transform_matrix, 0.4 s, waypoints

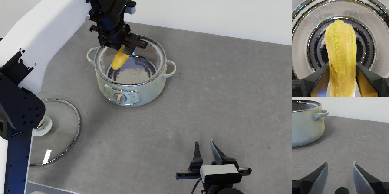R 277 -104 108, 93 26 -25, 27 -96 0, 33. L 492 166 181, 34 -10 -93, -26 -97 0, 34. Camera 65 1 604, 54 13 -83, 23 -97 0
right matrix: 0.240 0.267 0.933 0.277 0.069 -0.964 0.258 -0.104 0.968 0.002 -0.249 0.108; gripper: 0.033
left matrix: 0.903 -0.260 0.342 0.492 -0.241 -0.966 -0.096 0.166 0.355 0.004 -0.935 0.181; gripper: 0.034

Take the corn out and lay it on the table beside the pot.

right matrix: 0.240 0.266 0.934 0.277 0.069 -0.964 0.256 -0.104 0.968 0.003 -0.250 0.108; gripper: 0.034
left matrix: 0.910 -0.290 0.295 0.471 -0.275 -0.957 -0.094 0.313 0.309 0.004 -0.951 0.200; gripper: 0.000
